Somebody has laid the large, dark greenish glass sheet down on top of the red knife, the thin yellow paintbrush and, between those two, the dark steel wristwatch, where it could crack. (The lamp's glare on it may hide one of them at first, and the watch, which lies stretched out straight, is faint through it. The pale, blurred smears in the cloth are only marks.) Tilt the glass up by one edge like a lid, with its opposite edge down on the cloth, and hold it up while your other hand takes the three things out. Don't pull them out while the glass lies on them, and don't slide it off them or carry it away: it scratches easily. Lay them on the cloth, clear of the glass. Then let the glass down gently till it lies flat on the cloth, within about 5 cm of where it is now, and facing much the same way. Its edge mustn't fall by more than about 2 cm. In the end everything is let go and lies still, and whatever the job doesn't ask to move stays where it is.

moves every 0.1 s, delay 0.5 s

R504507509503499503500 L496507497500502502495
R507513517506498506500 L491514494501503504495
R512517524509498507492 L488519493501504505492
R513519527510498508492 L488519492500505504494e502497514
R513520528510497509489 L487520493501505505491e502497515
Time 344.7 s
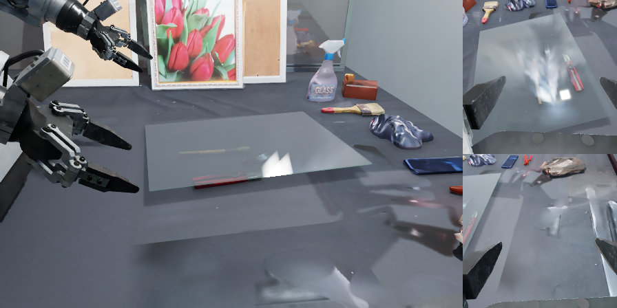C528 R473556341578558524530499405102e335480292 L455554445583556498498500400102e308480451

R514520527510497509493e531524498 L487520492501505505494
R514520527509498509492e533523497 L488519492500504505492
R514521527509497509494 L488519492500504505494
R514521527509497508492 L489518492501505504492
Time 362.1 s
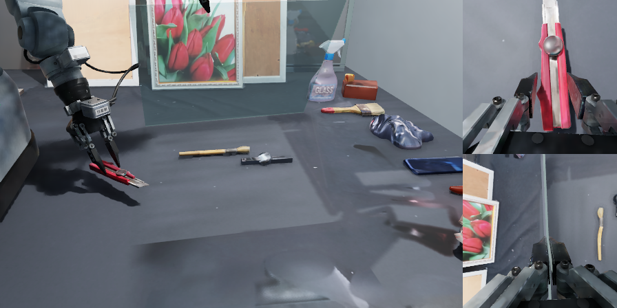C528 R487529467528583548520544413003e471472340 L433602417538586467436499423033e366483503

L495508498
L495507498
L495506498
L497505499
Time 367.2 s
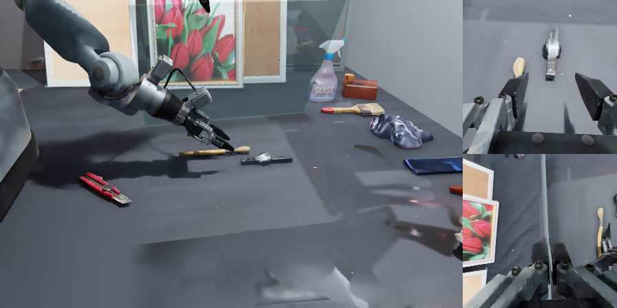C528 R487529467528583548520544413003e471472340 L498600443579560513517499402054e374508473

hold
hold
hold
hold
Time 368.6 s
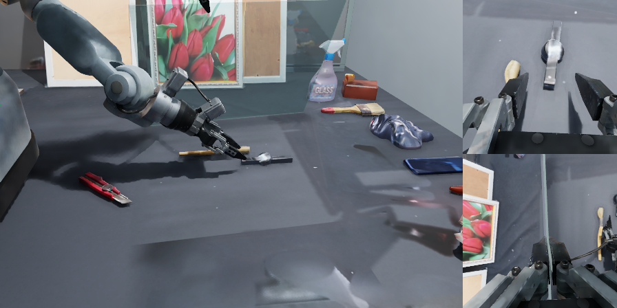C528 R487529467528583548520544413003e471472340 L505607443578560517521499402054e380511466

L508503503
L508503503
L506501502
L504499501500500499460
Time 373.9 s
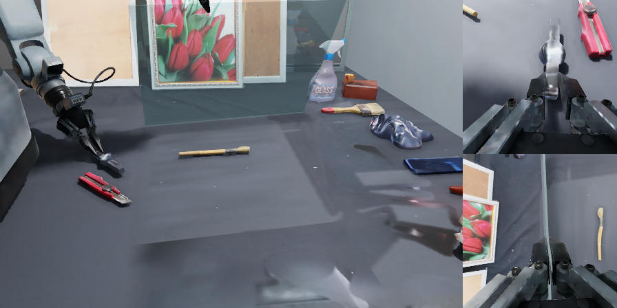C528 R487529467528583548520544413003e471472340 L417608446561559447434500425016e348478501

L499499501500499501519
L499500501500499501506
hold
hold
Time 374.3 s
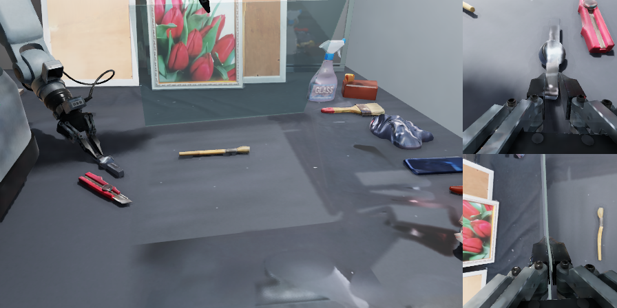C528 R487529467528583548520544413003e471472340 L417610446560559447434500425016e346480499

hold
hold
hold
hold
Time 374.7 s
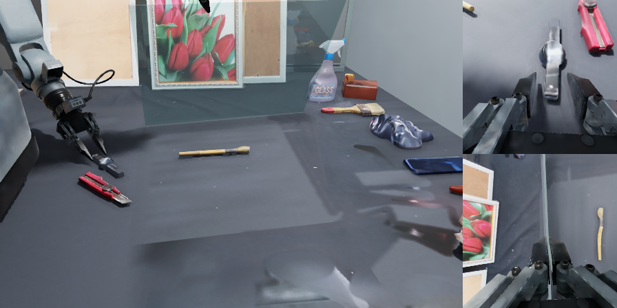C528 R487529467528583548520544413003e471472340 L416610446560560447434500425036e346479499

L503483501
L506466501
L518465499500496499500
L527472494499491499500
L533484493498487499507
L535494497499486499507e490512488
L536499497499485499509e489518483
L536499499499484499505
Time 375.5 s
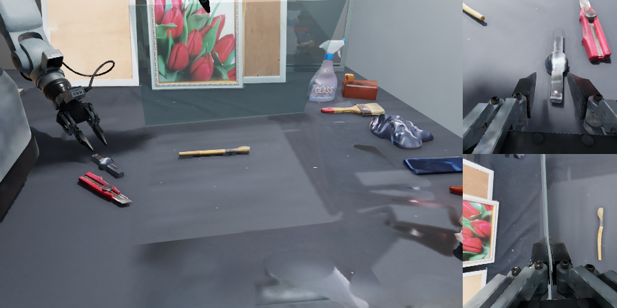C528 R487529467528583548520544413003e471472340 L418603448561561449436500423036e346474503

L536499499500485499507
L539498498500485498505
L540497499499485498507
L539498499499485498505
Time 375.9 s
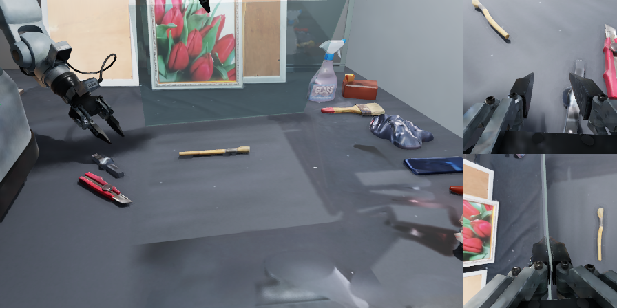C528 R487529467528583548520544413003e471472340 L431598447570560460451500413042e344474502

L539498501500485498507
L538499500500485499505
L534498502500483499500
L531498503500482499500
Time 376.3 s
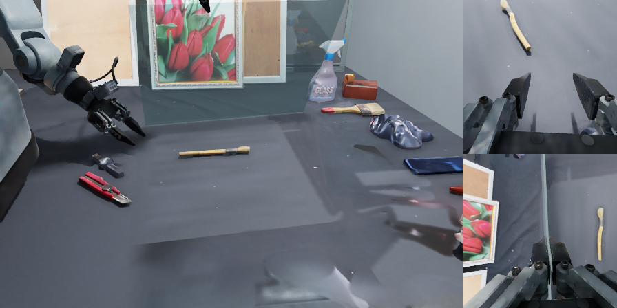C528 R487529467528583548520544413003e471472340 L442599448576560475469500405049e342481496

L518498500499489499500
L516498502500491499500e501514479
L515500506501489500500e502515477
L516500501499489499500
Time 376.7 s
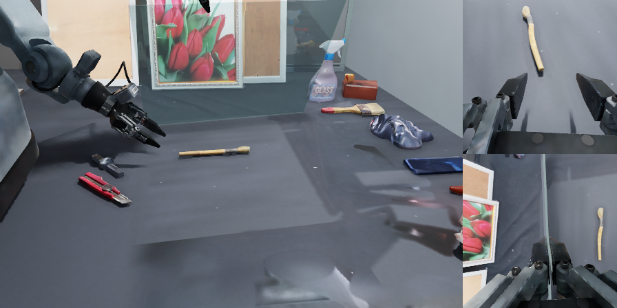C528 R487529467528583548520544413003e471472340 L458600448581559495494500400057e343491486

L512500503500493499500
L510500503500494500500
L509500503500494500500
L511498502500494499500
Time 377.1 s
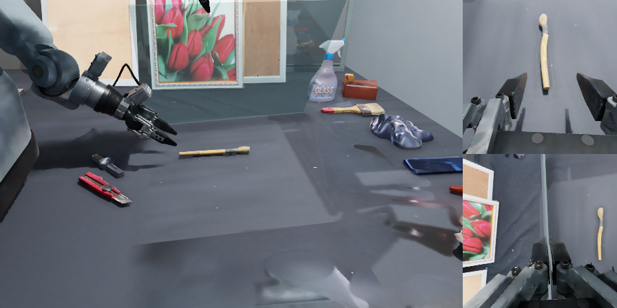C528 R487529467528583548520544413003e471472340 L465599449580559510512500401057e344498476

L509499503501495500500
L510500502500495500500
L510499502500495499500
L506499502500497499500
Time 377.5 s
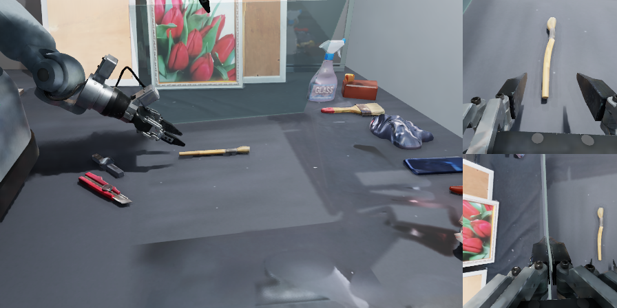C528 R487529467528583548520544413003e471472340 L468600450579559517522500402057e345502470

L503499501
L502499501
L502499501
L502499501
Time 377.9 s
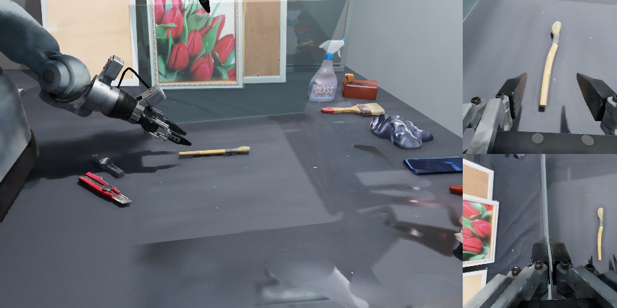C528 R487529467528583548520544413003e471472340 L472600450577559524530499405057e347505466

L502499501
hold
hold
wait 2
L507508502
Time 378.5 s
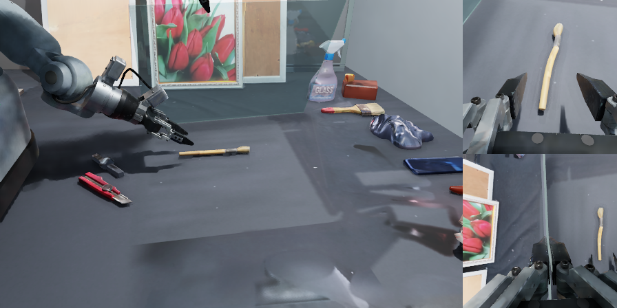C528 R487529467528583548520544413003e471472340 L472600450577558525532499405057e348506464

L513516503
L516518504
L513516504
L510513503
L505508501
L505506501
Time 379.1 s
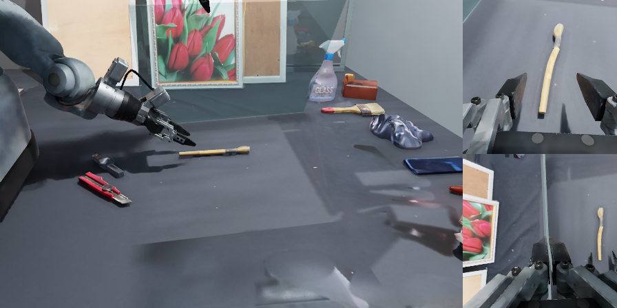C528 R487529467528583548520544413003e471472340 L474601451578558525532499405057e349507464

L506506500
L507506501
L506506501
L505505501
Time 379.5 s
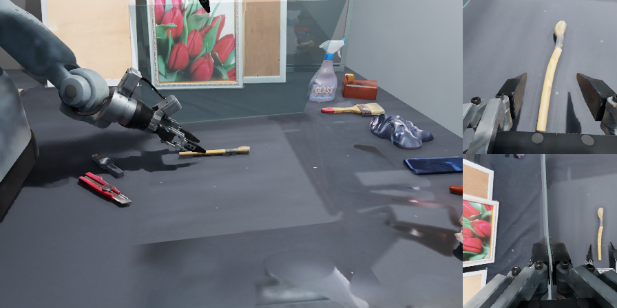C528 R487529467528583548520544413003e471472340 L479607453578558526532500405057e355510462

L505505500
L504504500
L502503500500500501460
L500502499500500501460
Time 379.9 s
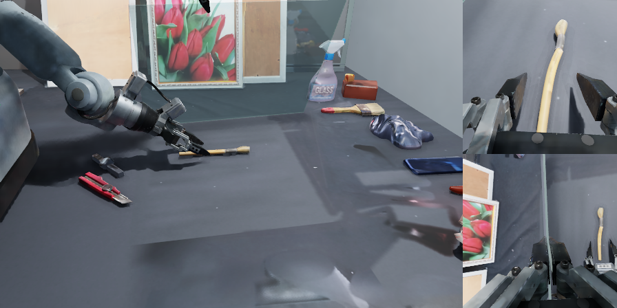C528 R487529467528583548520544413003e471472340 L482609453578558526532500405057e357511461

L500501498500500500460
L499501499500500500471
L499501499500500500481
L499501499500500500481
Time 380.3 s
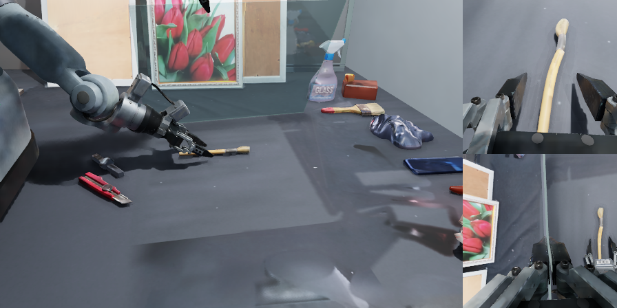C528 R487529467528583548520544413003e471472340 L484610454577558526532500405057e360511460

L499501499500500500481
L490487501
L481473504
L472472506499505500490
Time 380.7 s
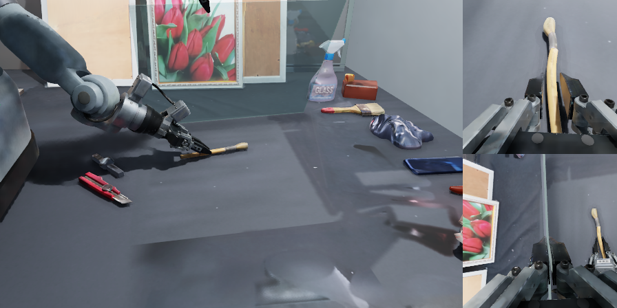C528 R487529467528583548520544413003e471472340 L484610454577558526532500405019e360511460

L470477505499509500490
L480489505500506500490
L481495502499509499490
L475496503499513499490
L463501511501515501490
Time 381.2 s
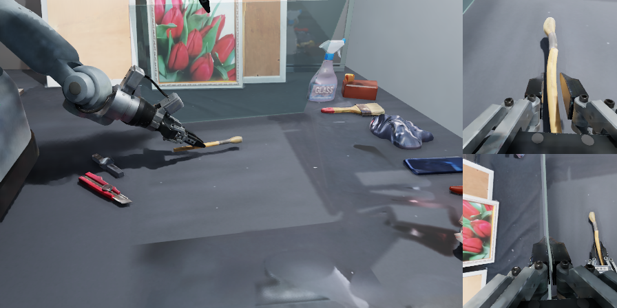C528 R487529467528583548520544413003e471472340 L480606455577558526532501405019e355509463

L465500506500515501490
L466500506500515500490
L465500506500515500490
L463502507500515501490
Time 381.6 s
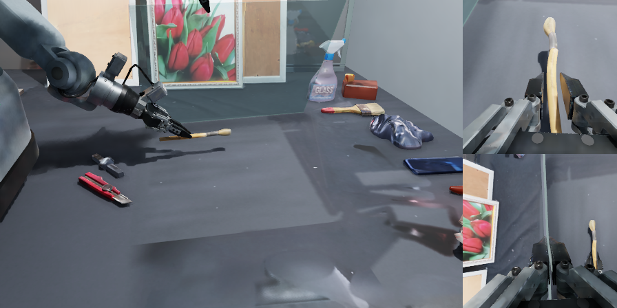C528 R487529467528583548520544413003e471472340 L470600457581558514518499402019e346500475

L464502509500515501490e493477518
L464502509501515501490e494479516
L464502511501515501490
L465502510501515500490
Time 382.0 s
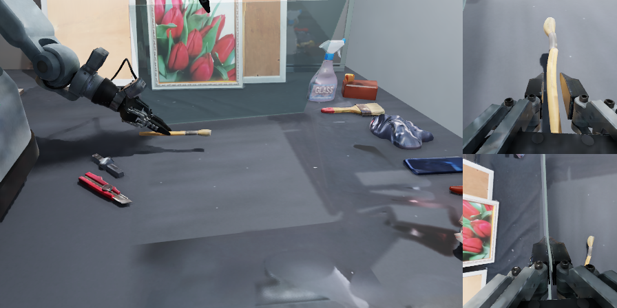C528 R487529467528583548520544413003e471472340 L457600460582557497496499400019e341489487

L465502510501515500490
L463503509500515501490
L464503510500515501490
L464504510501515501490
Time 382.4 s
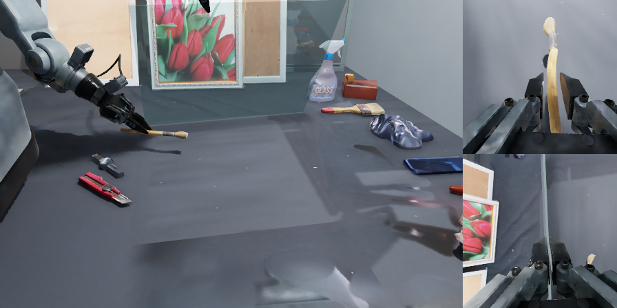C528 R487529467528583548520544413003e471472340 L445600462579558481477499403019e339481494

L464504510501516501490e497495501
L469508509501513501490e495504495
L477512511501508500490
L481512507500506500490
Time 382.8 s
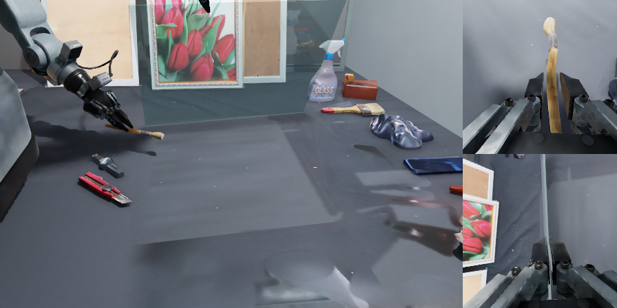C528 R487529467528583548520544413003e471472340 L431600465573557462454499411019e341474500

L489512506
L493511504
L495510501e494512487
L496508502e492511487
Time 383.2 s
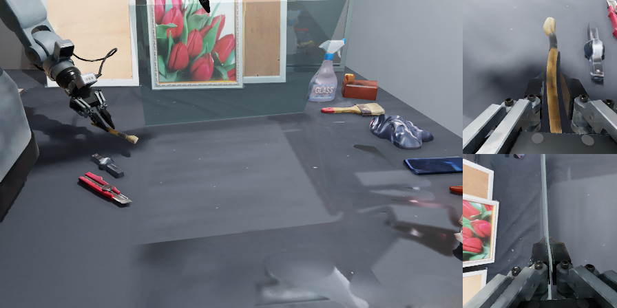C528 R487529467528583548520544413003e471472340 L418602468563558449437500422019e341473501

L497506504
L495506504
L496505501
L499504500
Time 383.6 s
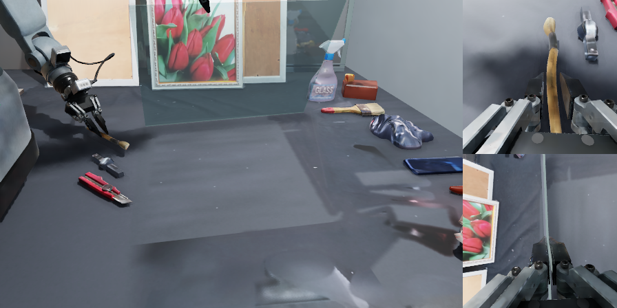C528 R487529467528583548520544413003e471472340 L413607469561558446434499425019e341477498

L500504500e495507491
L500502499500500500522e493506490
L500500502500499500522
L498499501500500500519
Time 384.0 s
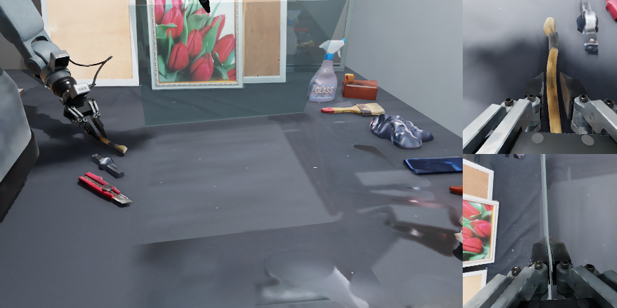C528 R487529467528583548520544413003e471472340 L412609470561558446434500425019e339480495

L500499500500500500506
hold
hold
hold
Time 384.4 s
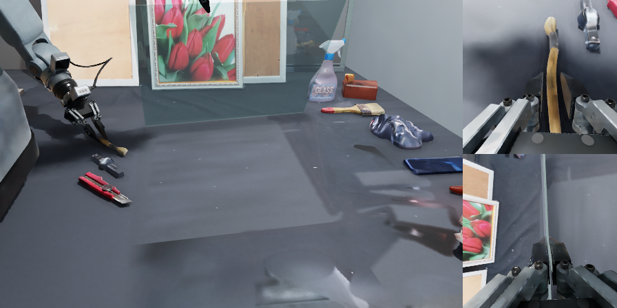C528 R487529467528583548520544413003e471472340 L412610470561558446434500425027e338483492

hold
R502504492503500501497 L500485500
R504509484505500501497 L500471501
R505512479507500501497 L499463502
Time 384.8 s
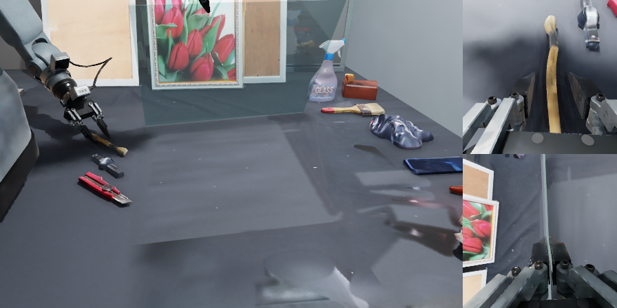C528 R487529467528583548520544413003e471472339 L411610470561558446434499425039e338481492

R505514478507500502498 L497462500
R504512481506500502498 L496468501e485473507
R503513481506500502498 L495469504499501500508e485474504
R503515479507500502498 L495466508500500500508
R503514480507500502498 L495470509500500500505
R503517479508500502498 L494471507500500500505
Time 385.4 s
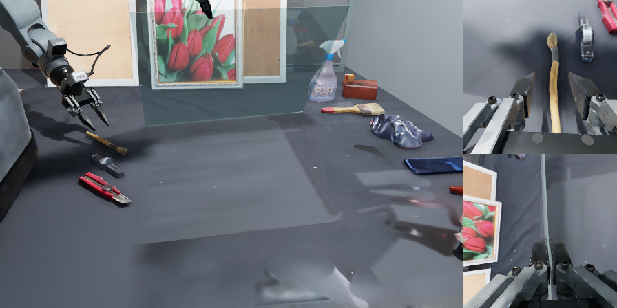C528 R489532461526579555519551416003e470475329 L411599472562558447435500424039e334472497

R504521476509500502498 L493470508e491472504
R505524474510501502498 L496481505e487486496
R505525474510500503497e474513467 L499493501
R505527475510500503497e474513471
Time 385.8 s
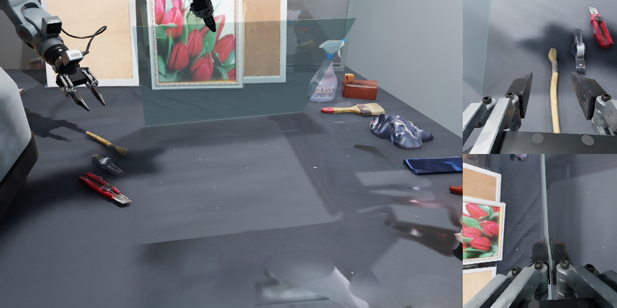C528 R490537454525575561518559421003e467478317 L410588474561558447434500424045e330461501

R505527476510501503497 Le491506491
R505528477510501503497 Le488508488
R506529478510501503497
R506531479509501503497
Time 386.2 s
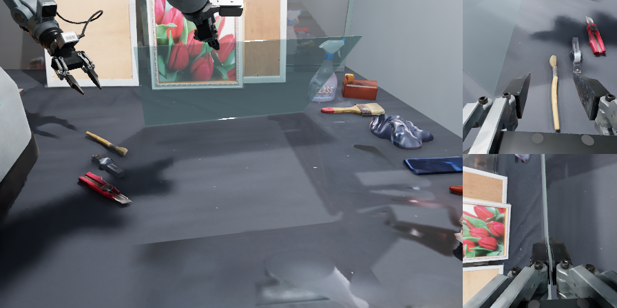C528 R492545444522566572517570430003e459482301 L408578477561558447434500424050e328451503

R505532479507501503497
R505534479504501502497 Le487510485
R505536479e488511501 Le486512483
R505539480e488512504 L502499502
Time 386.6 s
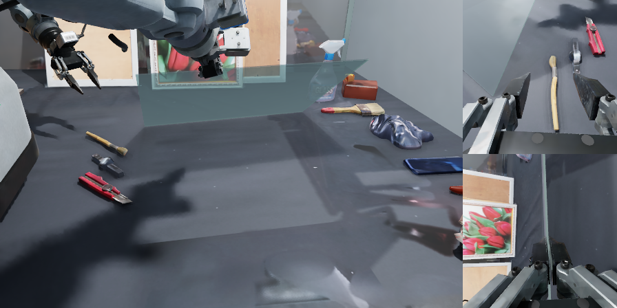C528 R494556435520555581515580442003e450486292 L408578477561558447435500424050e325453500

R504538482 L502499501
R503538484499501501495
R503539484499500500495 Le490511486
R502541485499500500494 Le489512484
